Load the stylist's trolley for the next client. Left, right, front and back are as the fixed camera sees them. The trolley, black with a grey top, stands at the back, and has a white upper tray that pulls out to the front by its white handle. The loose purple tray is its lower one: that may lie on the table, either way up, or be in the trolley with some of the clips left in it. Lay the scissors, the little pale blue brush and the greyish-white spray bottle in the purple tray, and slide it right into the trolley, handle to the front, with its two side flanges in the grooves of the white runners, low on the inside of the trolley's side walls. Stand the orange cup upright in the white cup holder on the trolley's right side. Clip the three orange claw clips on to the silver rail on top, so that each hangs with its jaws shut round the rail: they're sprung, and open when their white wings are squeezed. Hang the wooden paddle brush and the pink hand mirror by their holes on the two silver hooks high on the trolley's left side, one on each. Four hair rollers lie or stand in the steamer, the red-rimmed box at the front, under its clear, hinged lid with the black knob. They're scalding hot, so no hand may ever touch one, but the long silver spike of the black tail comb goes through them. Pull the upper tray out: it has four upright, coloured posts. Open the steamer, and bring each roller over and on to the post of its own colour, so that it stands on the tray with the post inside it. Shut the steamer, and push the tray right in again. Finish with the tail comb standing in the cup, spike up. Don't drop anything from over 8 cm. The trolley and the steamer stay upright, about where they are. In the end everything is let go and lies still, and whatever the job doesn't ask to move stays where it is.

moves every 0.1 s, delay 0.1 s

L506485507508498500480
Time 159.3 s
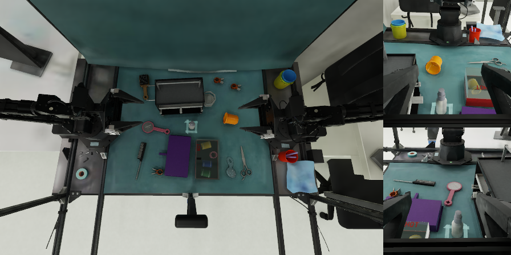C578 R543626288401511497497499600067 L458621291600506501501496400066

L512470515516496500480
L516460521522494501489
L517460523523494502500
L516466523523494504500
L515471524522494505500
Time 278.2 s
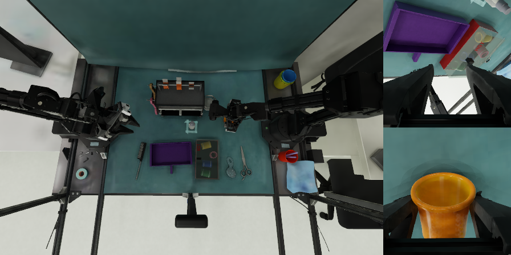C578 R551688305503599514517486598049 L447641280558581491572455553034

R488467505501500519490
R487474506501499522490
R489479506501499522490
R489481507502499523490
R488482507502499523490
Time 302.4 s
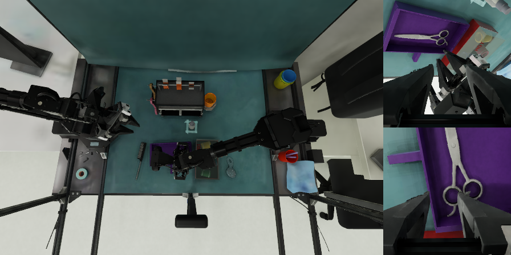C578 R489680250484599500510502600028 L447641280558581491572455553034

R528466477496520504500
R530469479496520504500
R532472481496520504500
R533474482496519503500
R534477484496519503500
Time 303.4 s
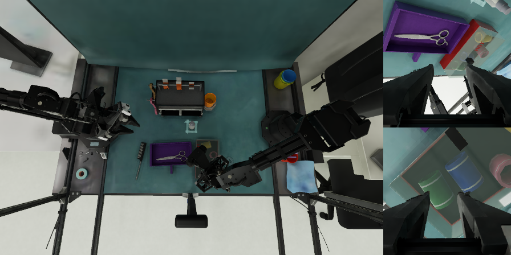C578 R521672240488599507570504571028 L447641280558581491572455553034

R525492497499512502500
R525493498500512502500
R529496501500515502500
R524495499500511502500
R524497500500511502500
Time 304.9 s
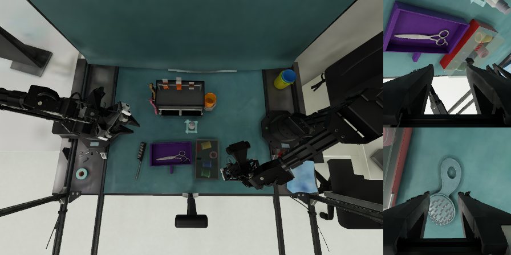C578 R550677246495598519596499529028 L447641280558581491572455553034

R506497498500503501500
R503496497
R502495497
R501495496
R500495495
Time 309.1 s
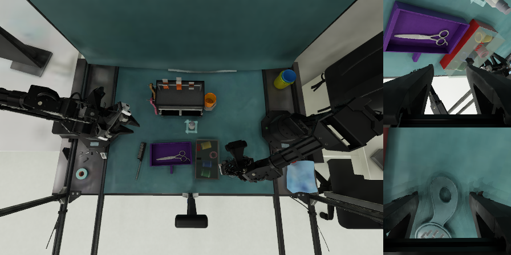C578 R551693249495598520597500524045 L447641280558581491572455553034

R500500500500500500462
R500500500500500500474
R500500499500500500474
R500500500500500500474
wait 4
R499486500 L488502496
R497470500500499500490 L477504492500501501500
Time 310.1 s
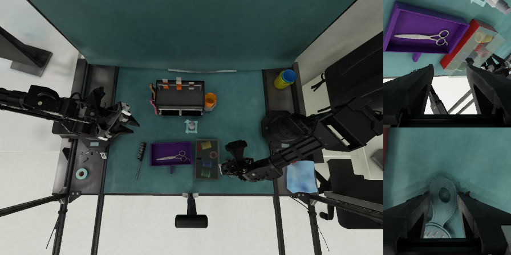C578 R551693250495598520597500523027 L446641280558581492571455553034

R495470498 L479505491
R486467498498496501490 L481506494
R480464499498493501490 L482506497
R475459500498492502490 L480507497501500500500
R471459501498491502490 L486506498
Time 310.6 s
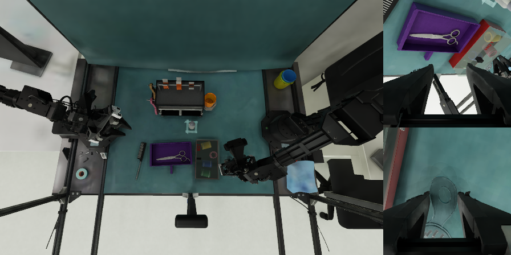C578 R548682251496598521596498529027 L438642278558581491572455553034

R469461500498490502490 L494505499
R467462500498489502490 L498503501
R475470499498492503490 L499503501
R473472500498492502490 L499503501
R468471501498489502490 L500503501
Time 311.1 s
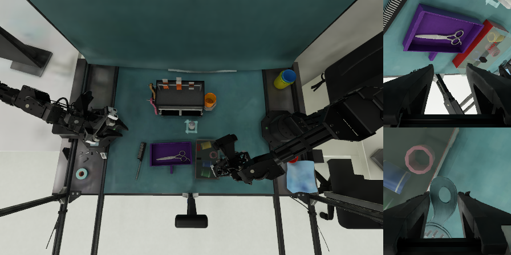C578 R537669252493598520590498543027 L435643277558581491572455553034

R463470503499487502490 L500501501
R472479502499491502490
R470482501499490502490
R464483502499487501490
R458482503499486502490
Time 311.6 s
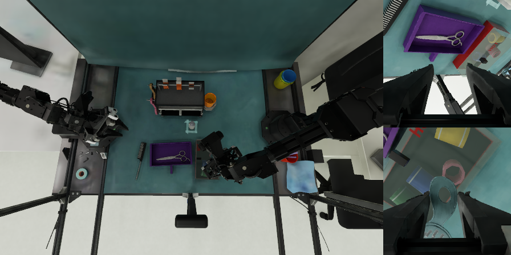C578 R525661253489598517581498559027 L435643277558581491572455553034

R455487505499486502490
R454492504498485502490
R457495503498485502490
R458500504498486502490
R458505503498486503490
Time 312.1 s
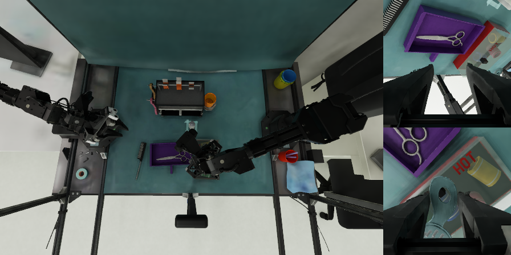C578 R508660256487598514565498576027 L435644277557581491572455553034

R457508503499485503490
R470503502499490503490
R472505501498491503490
R468509500498489503490
R463514501498488503490
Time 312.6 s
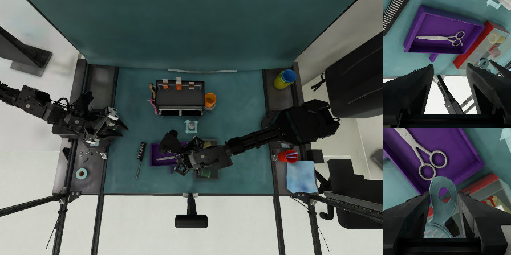C578 R495667258485598511550497586027 L435644277557581491572455553034

R471508502498492504490
R473509501498492504490
R471514501498491504490
R472515500499491504490
R477513501499494504490
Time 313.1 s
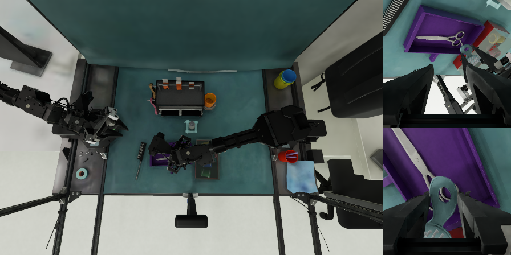C578 R485678260484598509537498593027 L435644277557581491572455553034

R482510499498495504490
R485508498498496504490
R487502498498497504490
R489499498498498504490
R490497497498499504490
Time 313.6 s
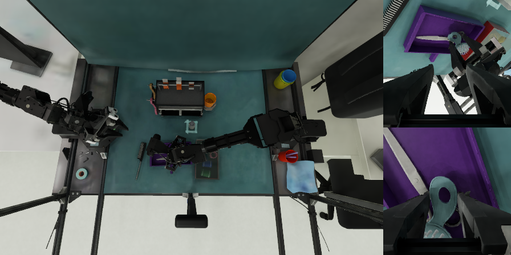C578 R481687260484598508532498595027 L435644277557581491572455553034

R491497498499499504490
R492496498499499504490
R493496498499499504490
R494498499499500503490
R495499498
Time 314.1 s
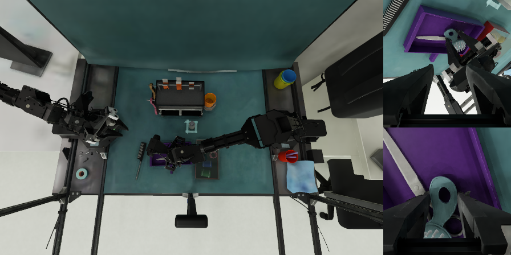C578 R480690260483598507532499595027 L435644277557581491572455553034

R495496498499500503490
R495496499
R496495498
R497496498
R497496498
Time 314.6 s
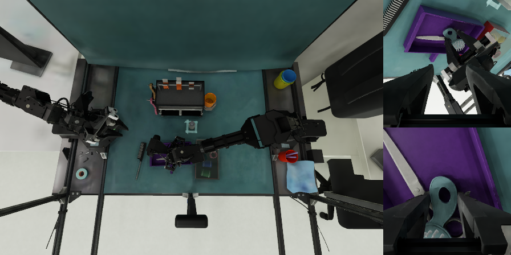C578 R479691260482598507532499595027 L435644277557581491572455553034

R496496499
R496495498
R497496498
R496495498
R497496498
R498496499
R497496499
R498496499
R499496499
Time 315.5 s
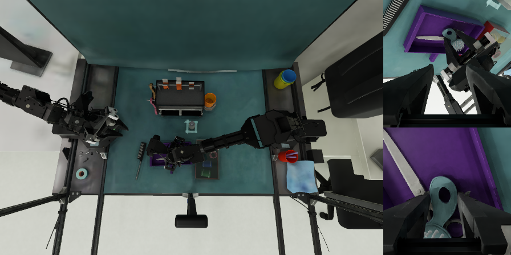C578 R479691260481598507532500595027 L435644277557581491572455553034

R499496499
R499496500
R499496499
R499496500
R499496499
R499497499
R499496499
R499497500
R498497500
R499497500
R499497500
R499498500
R499498500500500500532
R500498499500500500532
R499498500500500501526
R500499500500499500507
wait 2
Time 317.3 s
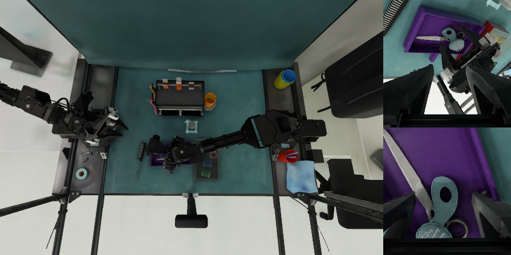C578 R478690260481598507532500595058 L435644277557581491572455553034

hold
R504484500500500500500
R507466499
R516462507502507503500
R523470515504512505500
R527485520507516506500
R527495523508517507500
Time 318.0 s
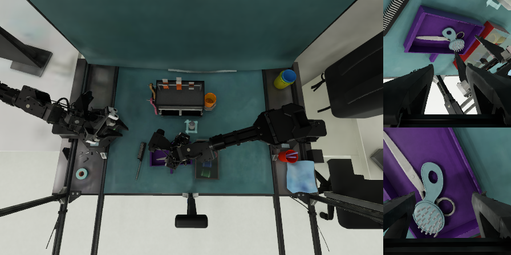C578 R483677264477597511542500591058 L435644277557581491572455553034

R527500524508517508500
R527503525508517507500
R527502525508517507500
R528503525508517507500
R526504523508515506500
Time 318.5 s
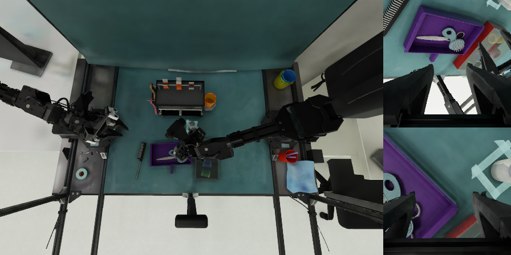C578 R494674275470591529568499573058 L435644277557581491572455553034

R523505520507513504500
R520505517507510503500
R514506510505506501500
R512507507504504500500
R512508507504505500500
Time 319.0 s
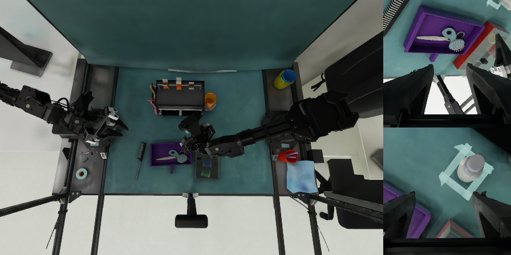C578 R501673283469586541581501559058 L435644277557581491572455553034

R512507508504505500500
R511507507504504499500
R510506506504504500500
R510507506503504500500
R511508506503503499500
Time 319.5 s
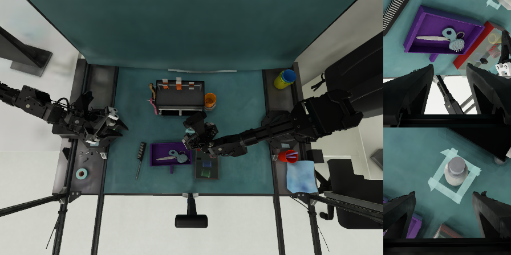C578 R504672286470583546585502552058 L435644277557581491572455553034

R509508506503503499500
R507508504503502498500
R505508502503500498500
R505508501502500497500
R505509500502500497500
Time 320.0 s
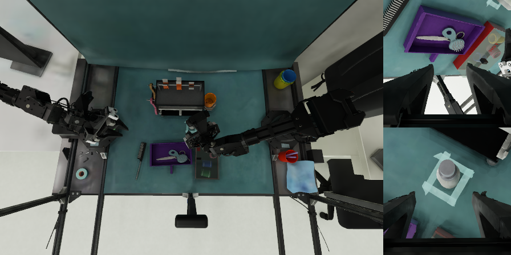C578 R505672288470582548587503549058 L435644277557581491572455553034

R504508500
R504509500
R502508500
R502507501
R501505500
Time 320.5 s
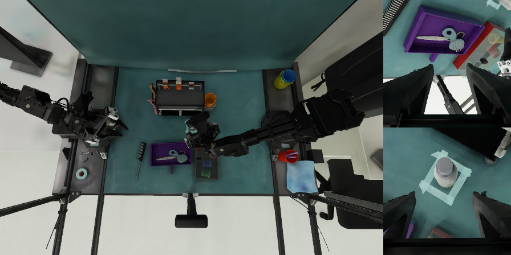C578 R506673287471582549587501549058 L435644277557581491572455553034

R501502500
R500501500
hold
hold
hold
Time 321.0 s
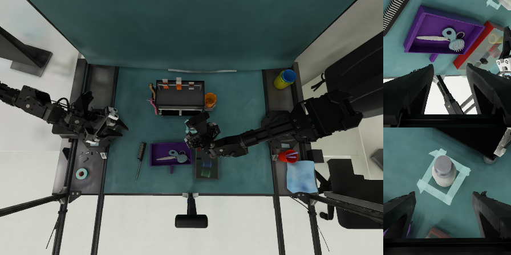C578 R506674288472582550587500549058 L435644277557581491572455553034

hold
R496509506
R494519512
R492524515
R494523518
R495519515
R497511510
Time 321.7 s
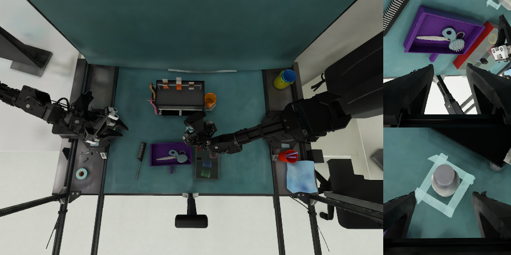C578 R504682291472582550587500550058 L435644277557581491572455553034

R498509509
R498509508
R498509509
R498508509499502500500
R498508508
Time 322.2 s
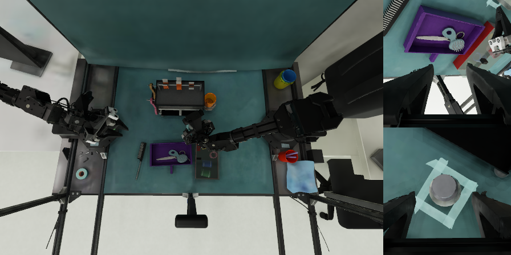C578 R502686294472582550586499550058 L435644277557581491572455553034

R498507508
R496505508
R497503506
R497500505
R497498503
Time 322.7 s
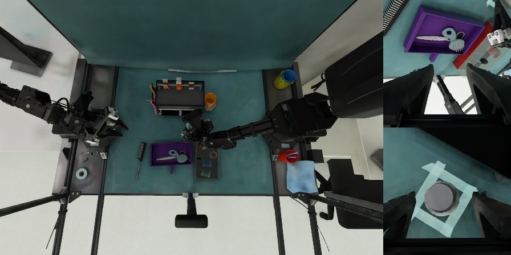C578 R502689296473582550587499550058 L435644277557581491572455553034

R498499503
R498498503
R498498502
R498498502
R498498502
R498498500
hold
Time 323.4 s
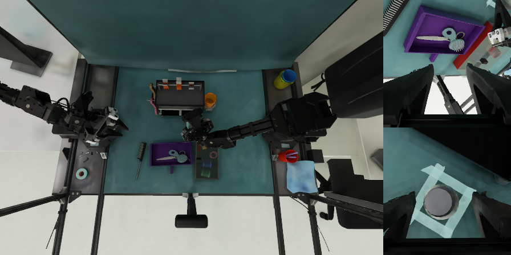C578 R502689296473582550587500549058 L435644277557581491572455553034

hold
hold
hold
R500499500500500500460
R500500500500500500460
R501500500500500500460
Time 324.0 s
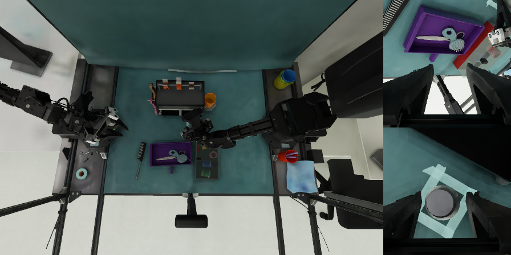C578 R502689296472582549587500549038 L435644277557581491572455553034

R500500500500500500470
R500500500500500500470
R500500500500500500470
R499484499499501501490
R499469498498502501490
R495467491491505503490
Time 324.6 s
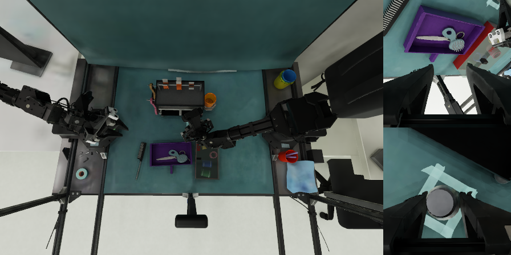C578 R502688296473583549588500548031 L435644277557581491572455553034

R491473483485508505490
R489484480481509505490
R488487478480509505490
R486488476480509506490
R485488475480509506490
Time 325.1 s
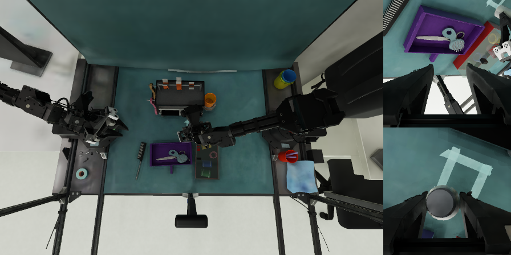C578 R499681289475591532593513535031 L435644277557581491572455553034

R484489474479508505490
R484490475479508505490
R483491475479508504490
R483494475479508504490
R483495475479508504490
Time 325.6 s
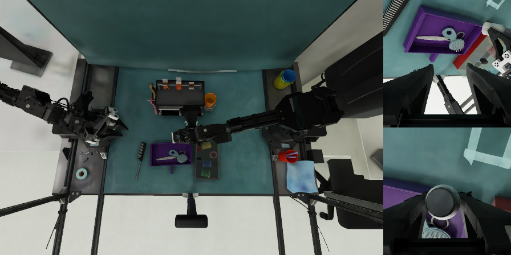C578 R492677277471596506595527515031 L435644277557581491572455553034

R483496475479508503490
R482496475479508503490
R481496477479508502490
R480494477479509502490
R481494478479509502490
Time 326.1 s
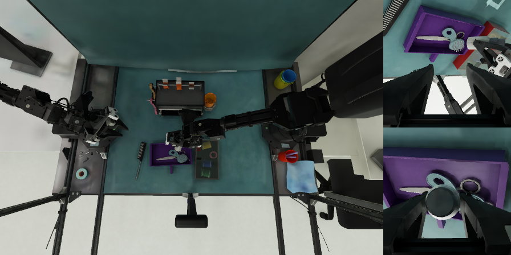C578 R485675267467592480594532492031 L435644277557581491572455553034

R480495480479509503490
R480495482480510503490
R479496484480510502490
R479496485480510501490
R478497488479511501490
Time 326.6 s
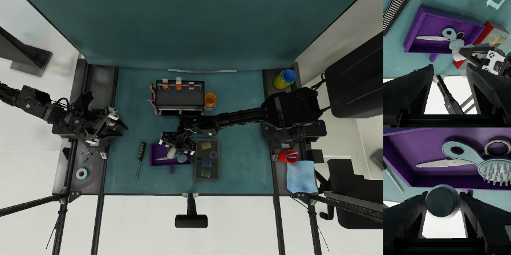C578 R478674259461583459591527469031 L435644277557581491572455553034

R478497490479512501490
R477499493480512501490
R477501495481513501490
R476503496481513500490
R476505499481513500490
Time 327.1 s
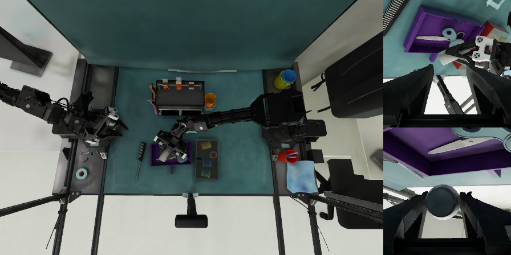C578 R469675255453568444584514447031 L435644277557581491572455553034

R480510501484511500490
R485514502489509500490
R489515502492507500490
R492509501495504501490
R495507500497502501490
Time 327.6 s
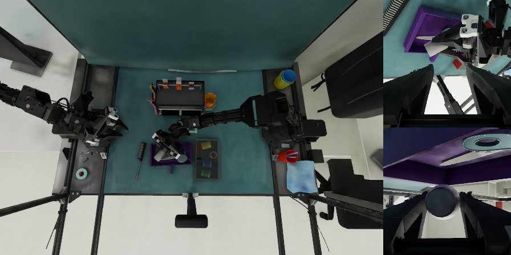C578 R463682256446559440576502435031 L435644277557581491572455553034

R496506501
R496505501
R497504500
R497504500
R497504500
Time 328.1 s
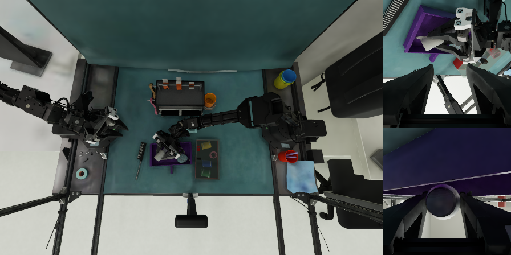C578 R462686256446558440575501434031 L435644277557581491572455553034

R497504500
R497500500
R497498500
R498497500
R498496500
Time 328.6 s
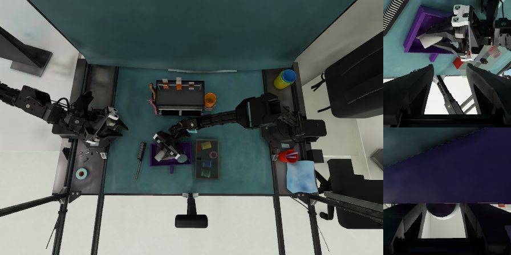C578 R462688256446558440575501434031 L435644277557581491572455553034

R498497500
R498497500
R498497500
R499498501
R499498501
R499498501
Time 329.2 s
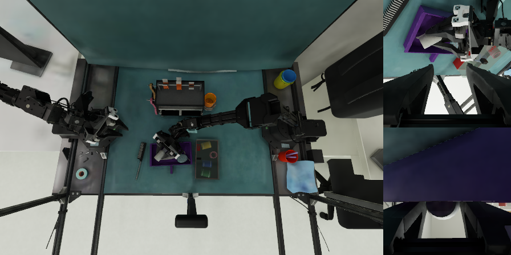C578 R461688256445557439575502434031 L435644277557581491572455553034

hold
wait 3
R500500500499500500516
R500499500499500500516
R500500500500500500513
hold
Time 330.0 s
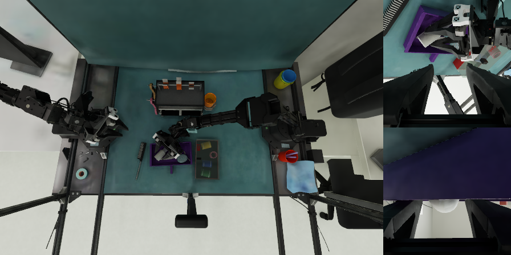C578 R461687256444557439574501433044 L435644277557581491572455553034

hold
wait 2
R509492508
R517482517
R516480517
R517470511500500502500 L508498495503502504500
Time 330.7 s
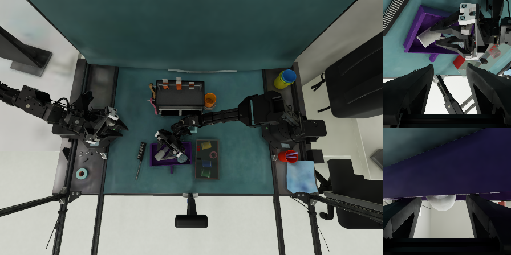C578 R464686259445558439575501434045 L435644277557581491572455553034

R523467502500498502500 L517495489506503508500
R524466497500497502500 L520493487507505509500
R524466491499497502500 L521494485507505509500
R525467487500496502500 L522496484508505509500
R526466483500496502500 L524496482508506509500
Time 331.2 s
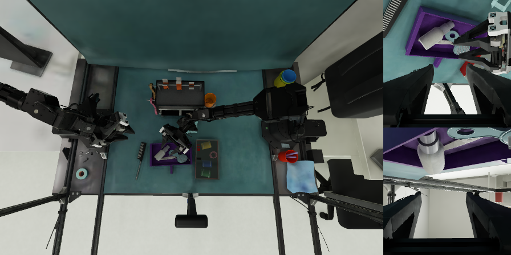C578 R472673261445556438576503435045 L443643273546589496579460546034

R530466482500495502500 L524499481508506509500
R533468482499495502500 L525501480508506508500
R533470484499495502500 L524503480508506508500
R535473488499496501500 L524506478508507508500
R537475490499495500500 L523508478508506508500
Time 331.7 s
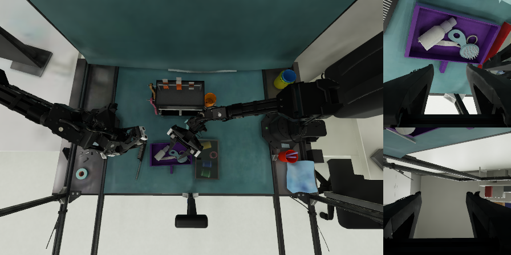C578 R484659256446553435579506439045 L454645266532595505588469536034

R538476491500495500500 L523509477508506508500
R539479494500496500500 L522512476509506508500
R541482497499496499500 L521515476509507508500
R542484499499496499500 L520517476509507508500
R541487502499497498500 L519519476508506507500
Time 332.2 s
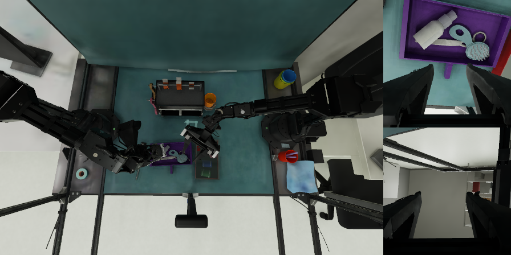C578 R499647254449552431583508445045 L465653256518597516594478525034

R540488505500498498500 L518520476508506507500
R540490506500498498500 L517522476508506507500
R528496503 L510511483505505504500
R527498504 L508512484505505504500
R532498506500499498500 L509516483506505504500
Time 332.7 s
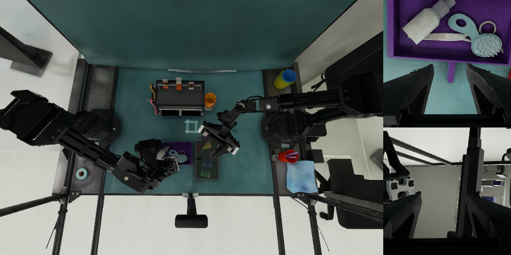C578 R514640255451552430585510448045 L472666248507596526598488516034

R537495508 L510523480507505506500
R527499506 L507514483505504504500
R527503508499500497500 L505514485505504503500
R532506511500500496500 L505518484506505504500
R536505514500501496500 L506524482507506505500
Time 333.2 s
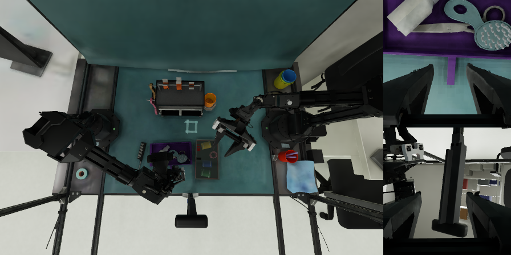C578 R527635259451551429585511449045 L476678242499594535599497511034

R526506510500501496500 L503514485505505503500
R525512514499504495500 L501500490502503500500
R528516518499506493500 L501490494
R530516521499507493500 L501487496
R522515515499505494500 L500487496
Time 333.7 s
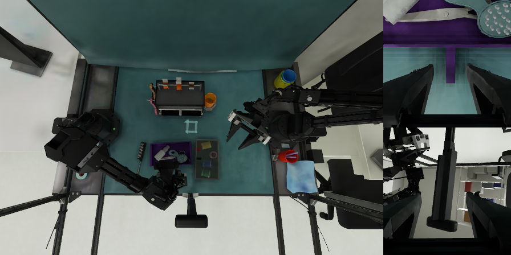C578 R540635266449553432583511445045 L477687238496591541600502506034

R517517512498505494500 L500487497
R514518511498506493500 L501488496
R513518512498506493500 L501489497
R511516510498505494500 L501491498
R509515508497504494500 L501495499
